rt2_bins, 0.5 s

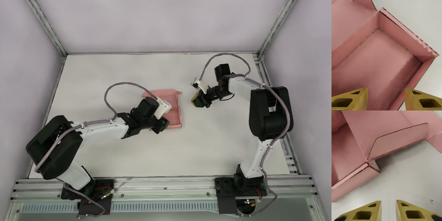R 375 -142 68, 9 72 -69, 87 -40 -29, 11. L 280 2 69, 44 -52 -73, -70 -71 9, 31. Camera -112 -5 852, 49 -1 -87, -2 -100 0

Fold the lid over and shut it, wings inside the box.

0 143 124 120 148 81 183 255 134 127 128 144 137 205 153
